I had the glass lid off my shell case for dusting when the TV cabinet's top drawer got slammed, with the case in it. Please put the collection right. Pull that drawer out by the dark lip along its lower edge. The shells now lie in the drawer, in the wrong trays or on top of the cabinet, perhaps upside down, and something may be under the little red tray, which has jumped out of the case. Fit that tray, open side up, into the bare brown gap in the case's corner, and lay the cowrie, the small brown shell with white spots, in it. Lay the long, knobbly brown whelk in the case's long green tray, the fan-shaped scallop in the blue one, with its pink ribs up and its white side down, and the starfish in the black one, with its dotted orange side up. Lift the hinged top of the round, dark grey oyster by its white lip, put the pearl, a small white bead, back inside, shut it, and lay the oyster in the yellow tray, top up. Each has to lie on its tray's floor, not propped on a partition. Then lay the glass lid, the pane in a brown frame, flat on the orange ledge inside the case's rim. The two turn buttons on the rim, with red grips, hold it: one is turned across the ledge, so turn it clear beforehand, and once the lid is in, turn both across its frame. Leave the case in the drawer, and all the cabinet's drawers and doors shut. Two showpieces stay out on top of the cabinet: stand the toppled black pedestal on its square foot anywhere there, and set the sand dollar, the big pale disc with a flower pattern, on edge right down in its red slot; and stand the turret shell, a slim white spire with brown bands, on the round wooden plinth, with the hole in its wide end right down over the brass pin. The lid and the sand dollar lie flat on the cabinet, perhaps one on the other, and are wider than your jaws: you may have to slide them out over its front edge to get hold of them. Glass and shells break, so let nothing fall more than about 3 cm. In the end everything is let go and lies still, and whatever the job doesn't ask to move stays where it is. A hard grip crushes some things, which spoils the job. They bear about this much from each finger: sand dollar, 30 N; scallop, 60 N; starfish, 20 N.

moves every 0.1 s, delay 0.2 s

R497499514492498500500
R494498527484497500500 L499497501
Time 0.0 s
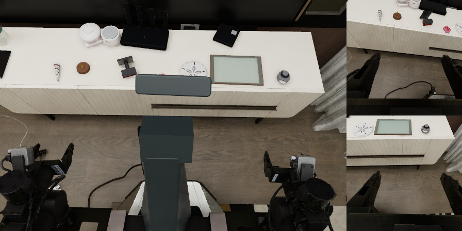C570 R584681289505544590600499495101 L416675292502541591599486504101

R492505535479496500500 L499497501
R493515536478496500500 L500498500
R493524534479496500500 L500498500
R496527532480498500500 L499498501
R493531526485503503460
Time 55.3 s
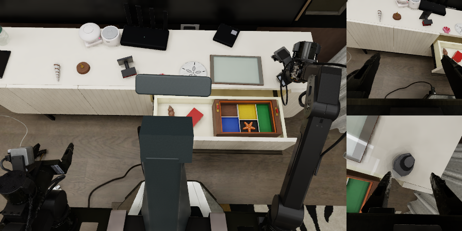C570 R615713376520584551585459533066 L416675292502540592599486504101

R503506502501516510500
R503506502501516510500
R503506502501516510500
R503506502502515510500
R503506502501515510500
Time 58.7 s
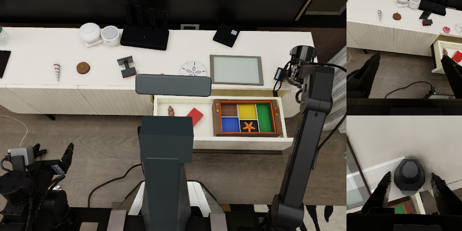C570 R617727379518587547594499466057 L416675292502540592599486504101

R499501499500500500495
R499501499500500500495
R499501500500500500495
R500501499500500500505
hold
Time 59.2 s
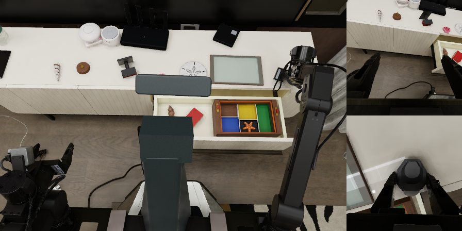C570 R617727379517586547594500466050 L416675292502540592599486504101

hold
hold
hold
R500486500
R500472500
R496464497500502500500
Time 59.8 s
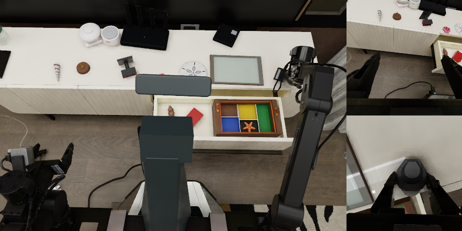C570 R617727378517587547594500466050 L416675292502540592599486504101

R492455499502503500500
R484462494503505500500
R476475488502507500500
R470489481500507501500
R469496480499507502500
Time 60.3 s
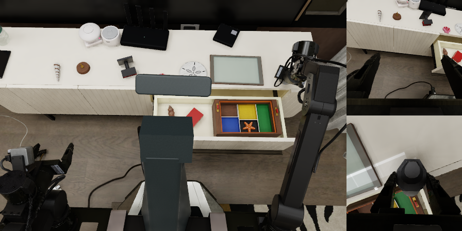C570 R612718372520589540590499457050 L416675292502540592599486504101

R471499482500507502500
R472501483500507502500
R473504483500506501500
R474507483500506501500
R474511483500506502500
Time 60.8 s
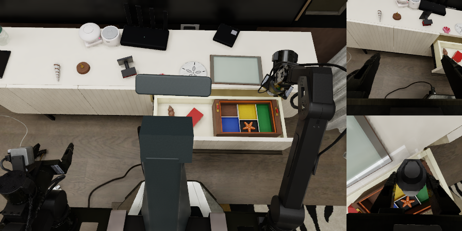C570 R598722360523592532583499444050 L416675292502540592599486504101

R475513483499506502500
R478514486499505501500
R482514489499504501500
R485512492500503501500
R492506497
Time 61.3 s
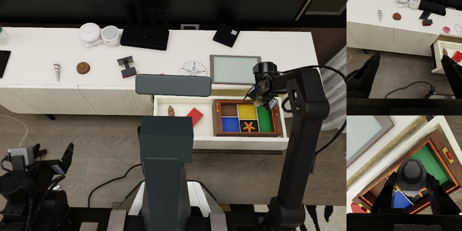C570 R588730351524594526576498435050 L416675292502540592599486504101

R494505498501501501500
R495505499501502501500
R494505499
R495504499501502500500
R496503500
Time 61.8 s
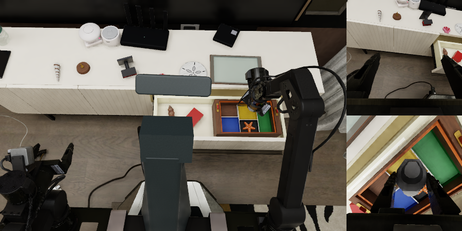C570 R584735348524594524574499433050 L416675292502540592599486504101

R496502501
R496502501501501500500
R496502501
R497501502
R499498503
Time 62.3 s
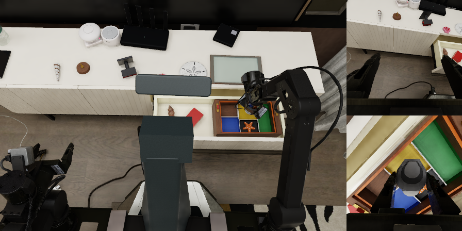C570 R582738347524594523573498432050 L416675292502540592599486504101

R500497504
R501496505
R501496505
R500496505
R500496504
R500497503
R500497502
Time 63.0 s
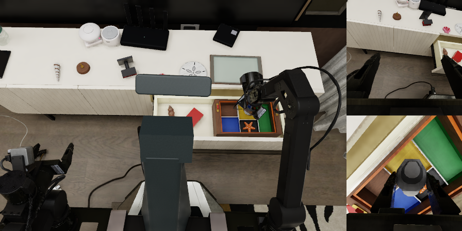C570 R582738347524594523573498432050 L416675292502540592599486504101

R500498502
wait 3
R501507502500502500500
R500512503
R500515502499502500500
R501516499
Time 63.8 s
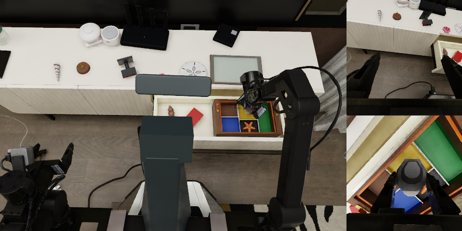C570 R582738349524594525572500430050 L416675292502540592599486504101

R501515498
R500513498
R500511498
R500511498
R500511497
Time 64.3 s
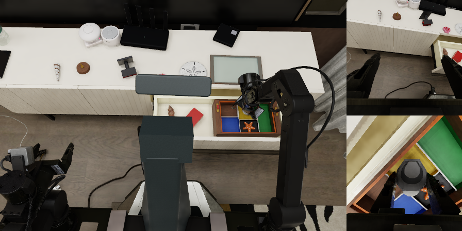C570 R581743349524594524571499430050 L416675292502540592599486504101

R500509497
R500506497499500500514
R500504497499500500507
R501504497
R501504496
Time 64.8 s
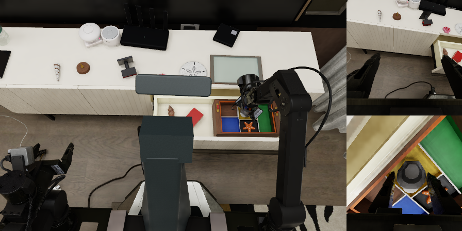C570 R581745349524594525571500430059 L416675292502540592599486504101

R500504496
R500503497
R500502498
R500501498
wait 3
R500487499
R500472500
R494464499502498501489
R489461498504496501489
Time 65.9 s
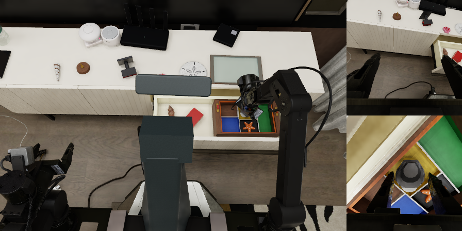C570 R582743347525594522571498430057 L416675292502540592599486504101

R479471491504493502494
R471481485503490502500
R466488484503488502500
R464491485503488503500
R463493487504488503500
